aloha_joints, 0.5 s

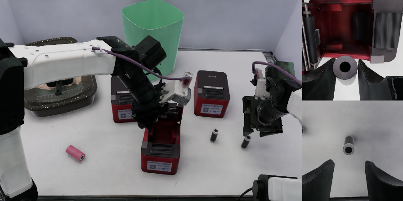R joints -5 60 40 -43 -1 -2, 215 -322 97, 45 -2 -89, -5 -100 0, 46. L joints -51 101 83 -51 23 43, 216 -18 140, -7 -50 -86, -99 13 1, 27. Camera -243 3 699, 69 -2 -72, -1 -100 2
[-0.885, 1.760, 1.454, -0.889, 0.396, 0.748, 0.29, -0.086, 1.048, 0.689, -0.747, -0.021, -0.036, 0.50]

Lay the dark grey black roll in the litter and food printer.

[-0.912, 1.842, 1.597, -0.980, 0.345, 0.743, 0.00, -0.086, 1.048, 0.689, -0.747, -0.021, -0.036, 0.50]
